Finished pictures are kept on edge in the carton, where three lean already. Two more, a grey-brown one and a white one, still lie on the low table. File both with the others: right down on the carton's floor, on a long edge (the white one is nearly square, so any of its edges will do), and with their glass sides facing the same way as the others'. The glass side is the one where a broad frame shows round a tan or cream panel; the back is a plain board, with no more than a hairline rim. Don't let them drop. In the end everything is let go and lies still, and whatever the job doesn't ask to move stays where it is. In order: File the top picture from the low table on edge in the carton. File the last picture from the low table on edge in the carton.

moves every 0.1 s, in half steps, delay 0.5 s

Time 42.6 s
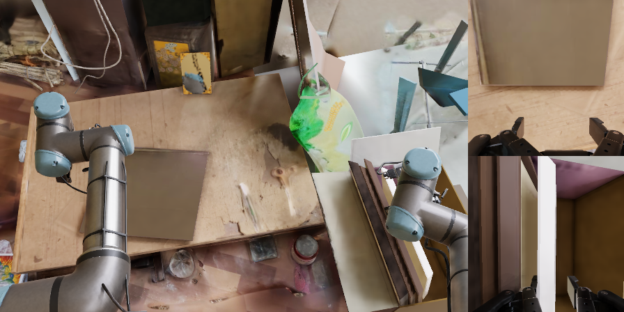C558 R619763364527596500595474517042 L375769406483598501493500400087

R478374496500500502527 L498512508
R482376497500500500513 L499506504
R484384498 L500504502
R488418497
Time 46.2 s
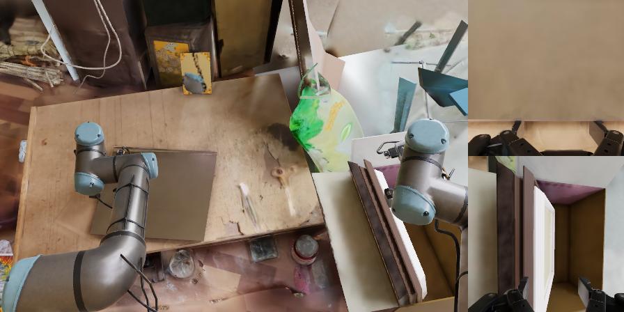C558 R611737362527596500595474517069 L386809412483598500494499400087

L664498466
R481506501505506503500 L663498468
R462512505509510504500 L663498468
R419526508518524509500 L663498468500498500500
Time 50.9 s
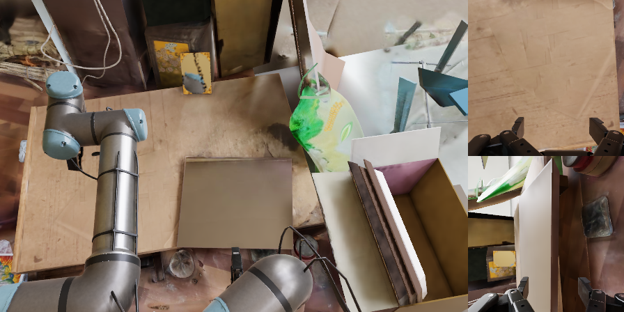C558 R499802353493538592500593462069 L387752405482598499499499400087

R500500515
R496478507500502500460
R491456502500504500461
R481418501500508500467
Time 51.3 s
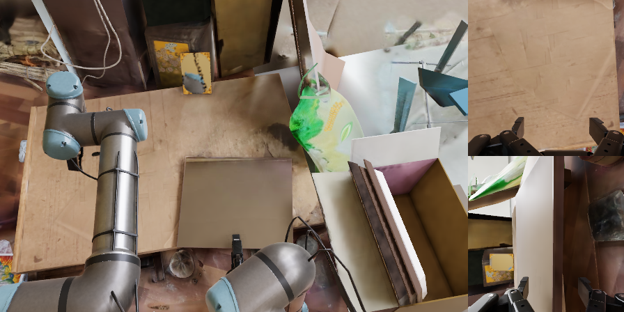C558 R499806364494538592500593462069 L387752405482598499499499400087

R474388497500512500467
R471366501500512500468
R470352505500512500470
R478344513494508500472
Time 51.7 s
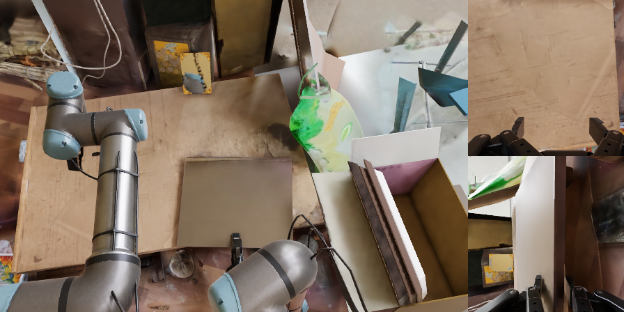C558 R499806367494538592500593462034 L387752405482598499499499400087

R484340523487504501474
R489328526470500503476
R491316529454496503478
R493298529439494503479
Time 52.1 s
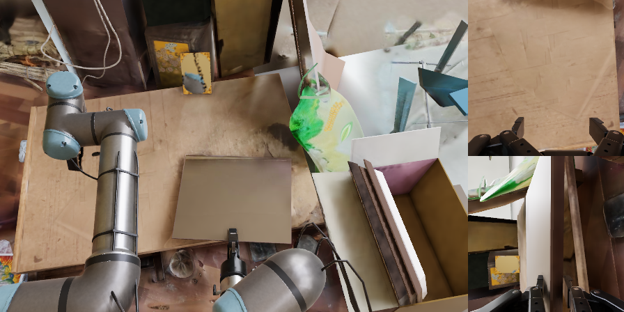C558 R496795367498538593499593462028 L387752405482598499499499400087

R495284528431492503480
R511272521426484499480
R525258515424478499490
R557250504428462492490
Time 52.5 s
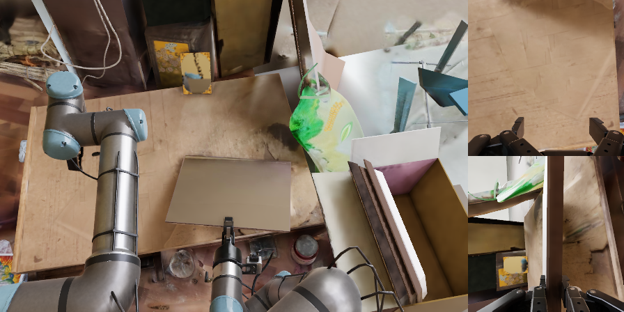C558 R494776369500543590498590457021 L387752405482598499499499400087

R584246493431448488490
R619254479439430482490
R645266467447414480490
R661284459456404480490
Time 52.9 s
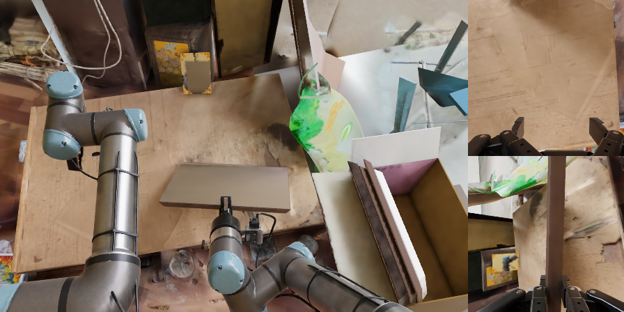C558 R492755374497564577499577436021 L387752405482598499499499400087

R666300456462400480490
R668314457466398481490
R670324459470398482490
R677336461472400480490
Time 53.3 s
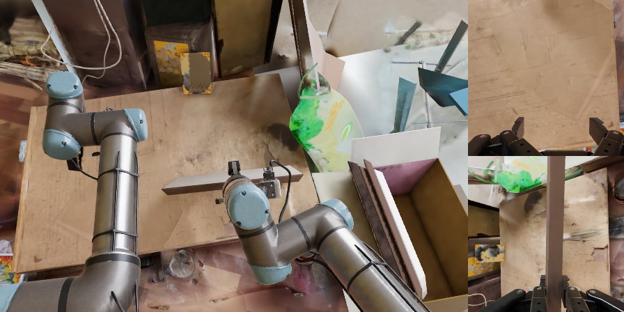C558 R500729375489583555517556419021 L387752405482598499499499400087

R683346464472402480490
R694362469474408479490
R702374471477412478490
R713392476479420478490
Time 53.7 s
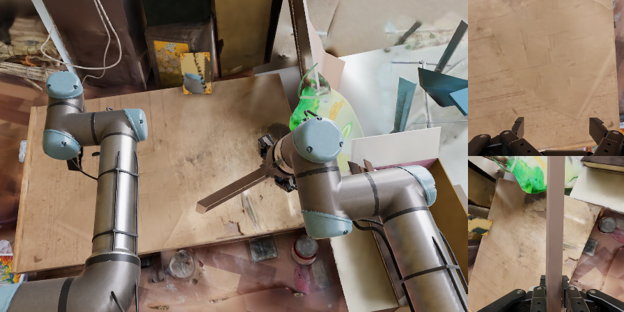C558 R520705371480593532554538425021 L387752405482598499499499400087

R720408478483424477490
R727428484488432476490
R732444488489438477490
R736460491492444475490
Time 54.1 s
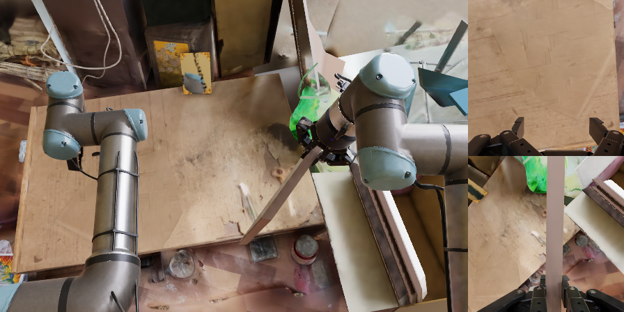C558 R542687367480597512583524449021 L387752405482598499499499400087

R739472493494448476490
R740488498496450474490
R740502500498452475490
R725544502498460475490
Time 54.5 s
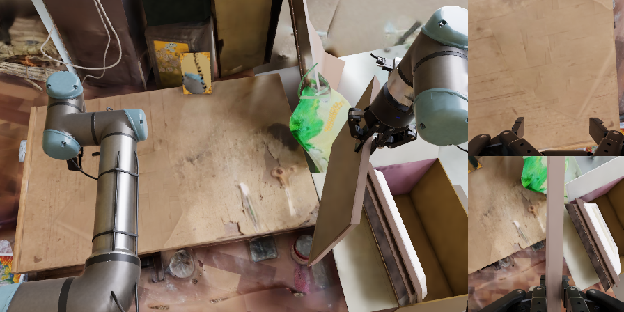C558 R568675365488599500597512477021 L387752405482598499499499400087

R708582504498466475490
R668622506500478477490
R631646505502486478490
R592636505503492482490
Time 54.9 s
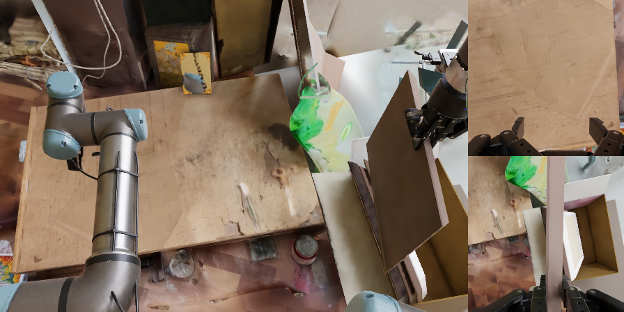C558 R596672364499600495600501500021 L387752405482598499499499400087

R563618504502496486490
R539580502502498490490
R523548500
R513526499
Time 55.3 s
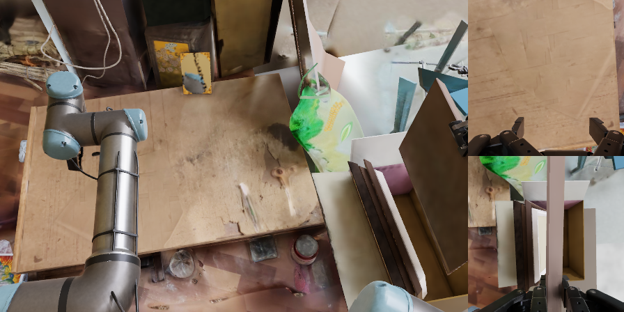C558 R621680365509599495599491514021 L387752405482598499499499400087

R506512500
R504504499
hold
hold
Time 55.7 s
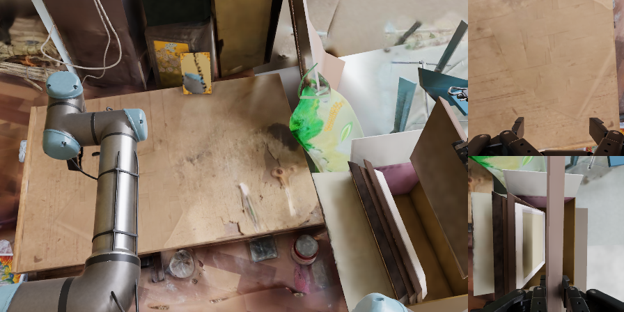C558 R630694366516599496597485517021 L387752405482598499499499400087

hold
hold
hold
R498516500
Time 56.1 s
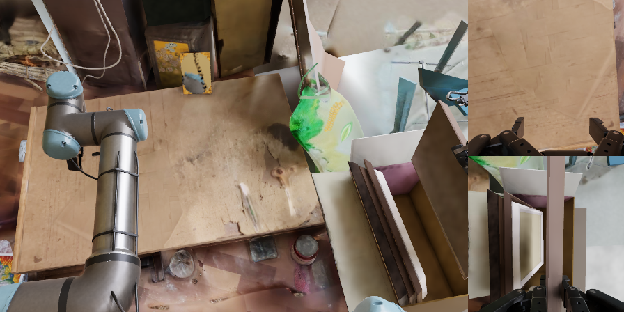C558 R631697366517599497597484517021 L387752405482598499499499400087

R496536499499500498490
R494576500499500496490
R492614500500500494490
R488652499501500490490
R486680498501500488490
R485700496501500488490
R483710496501500488490
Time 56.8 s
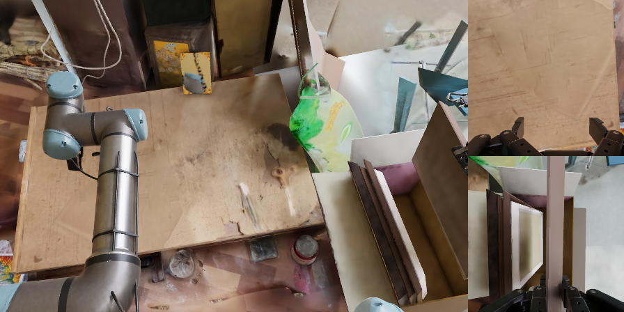C558 R631698366517598497597484517021 L387752405482598499499499400087

R483712496501500488490
R483710496502500486490
R485686494501500488490
R487664495501500490490
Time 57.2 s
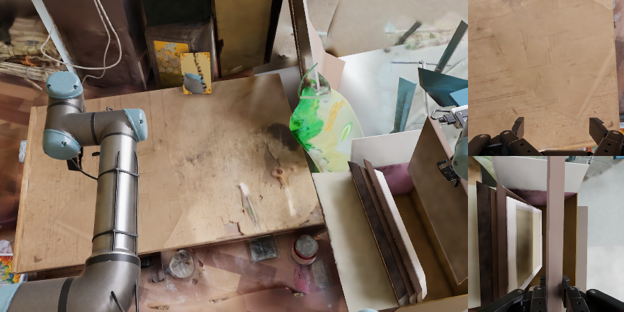C558 R630714366521598497597480517021 L387752405482598499499499400087

R489626495500500492490
R491596496
R494570499
R494556499
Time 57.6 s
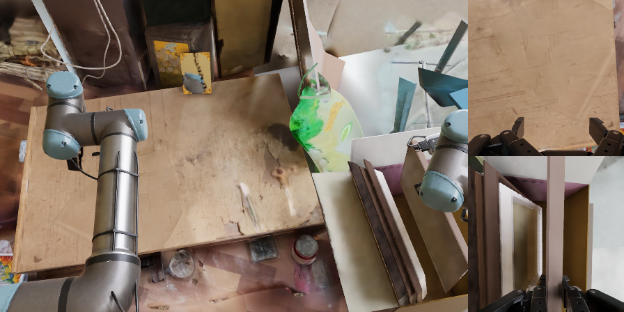C558 R629739366526597498595475517021 L387752405482598499499499400087

R496538499
R496526499
R498516500
R498510500
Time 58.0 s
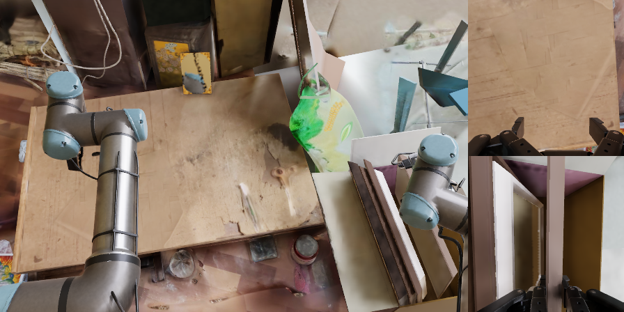C558 R628755365530596498594471516021 L387752405482598499499499400087

R498506500
hold
hold
hold
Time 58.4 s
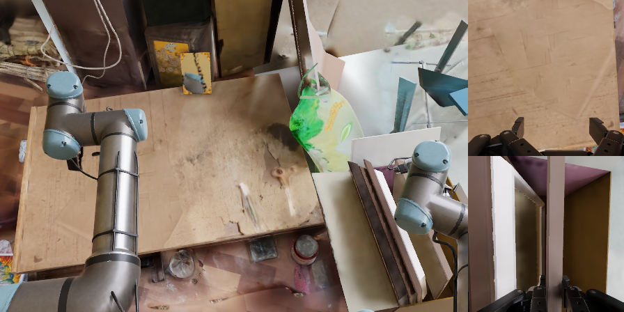C558 R627760365530595498594471516021 L387752405482598499499499400087

hold
R500500500
R500502500
R502504500
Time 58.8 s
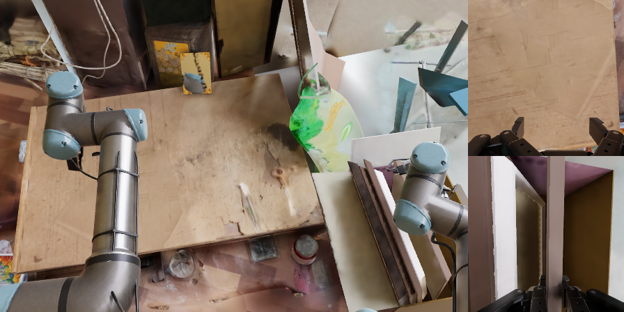C558 R627761365530595498594471517021 L387752405482598499499499400087

R502506500
R502508500
R500508500
R500506500
R500508500
R500508500
R500508500
R500508500
R500510500
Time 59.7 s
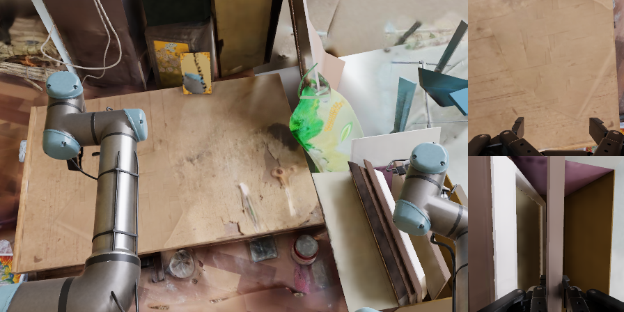C558 R627762365530595498594471517021 L387752405482598499499499400087

R500510500
R500508500
R500508500
R500508500
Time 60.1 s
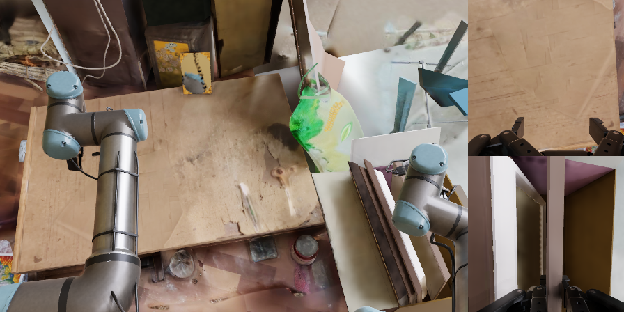C558 R627763365530595498594471517021 L387752405482598499499499400087

R500508500
R500508500
R500508500
R500508500
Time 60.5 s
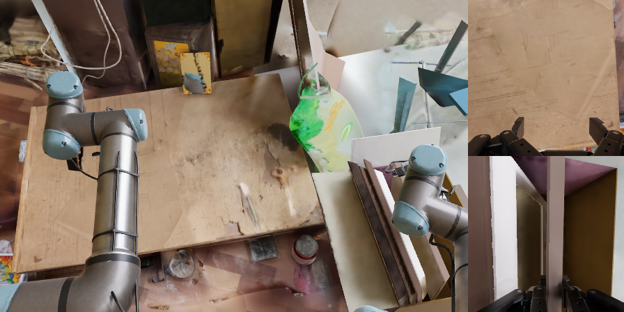C558 R627764365530595498594471517021 L387752405482598499499499400087

R500510500
R500512498
R500500500
hold
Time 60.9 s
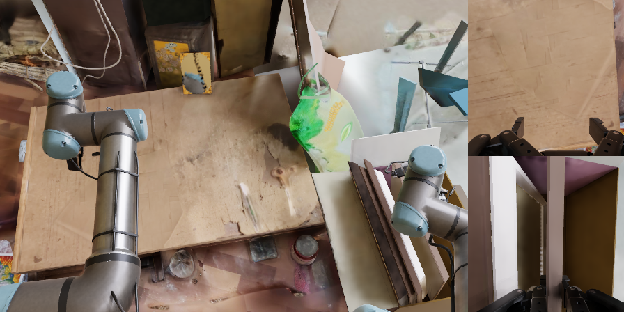C558 R627765365530595498594471517021 L387752405482598499499499400087

R498498500
R498496500
hold
hold
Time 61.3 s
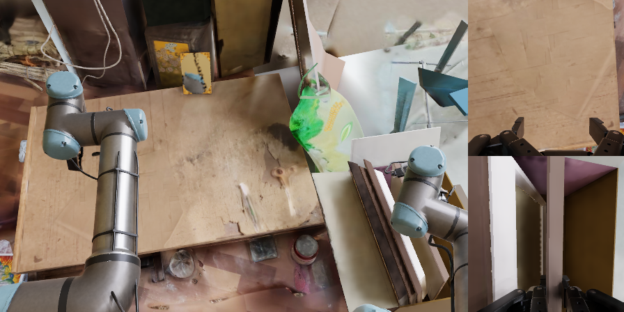C558 R627765365531595498594470516021 L387752405482598499499499400087

hold
hold
hold
hold
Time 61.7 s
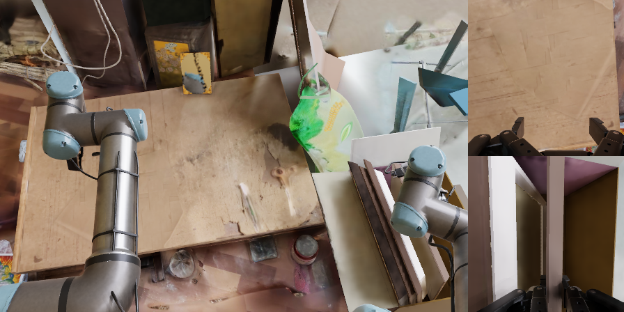C558 R627765365530595498594470517021 L387752405482598499499499400087

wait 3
R494502499500500498521
R490502498500500498521
R486502497500500498521
R483504494500500500521
R479500493500500500514
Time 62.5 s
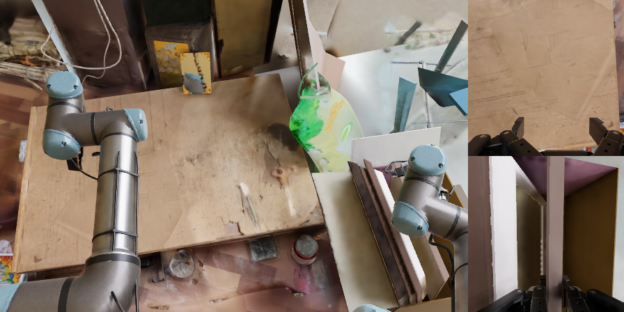C558 R627765365530595498594471517021 L387752405482598499499499400087

R475496492
R467484492
R461476490
R459466490
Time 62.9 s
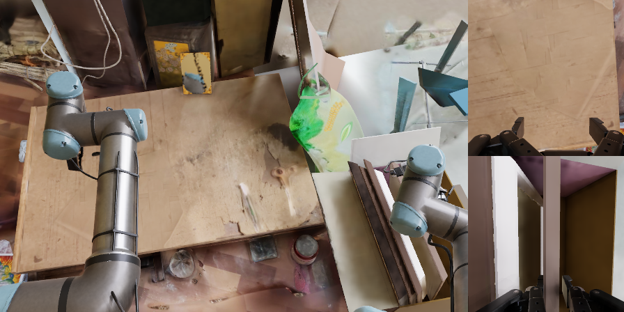C558 R626764365531595499594470516035 L387752405482598499499499400087

R457460491
R461448492498500501540
R467436493498500501540
R500500500500500500540
